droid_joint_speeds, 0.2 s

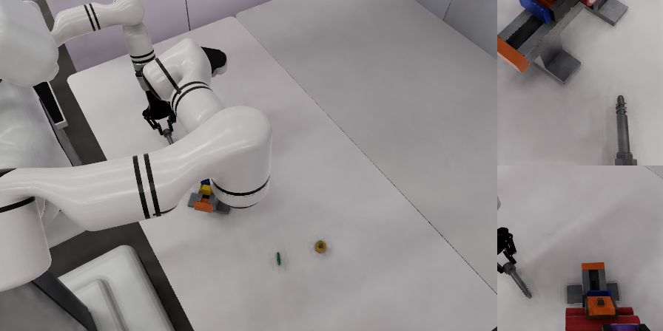R joints 79 82 -142 -101 68 66 48, 348 1 208, 28 27 -92, 70 -71 1, 26. L joints -25 -105 87 69 131 91 -89, 303 221 39, -3 -32 -95, -99 10 0, 22. Camera 115 -540 935, 29 50 -82, 86 -51 0

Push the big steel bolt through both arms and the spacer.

[0.04, 0.25, -0.09, 0.19, -0.14, -0.05, 0.05, 0.79, -0.12, 0.12, -0.12, 0.14, -0.28, 0.16, 0.27, 0.86]
